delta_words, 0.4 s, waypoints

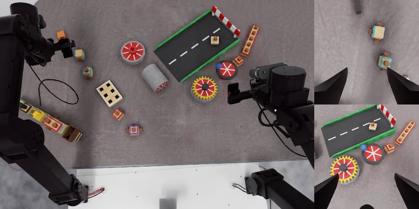R 270 574 251, -15 72 68, 98 0 21, 91. L -343 621 365, -3 96 28, 97 -3 24, 64. Camera 765, 0 95 30, 100 0 0

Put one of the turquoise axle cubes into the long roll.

R right 0 tipaway 0 open 1 L right 12 down 74 away 75 tipaway 4 cw 8 tipleft 2 open 1
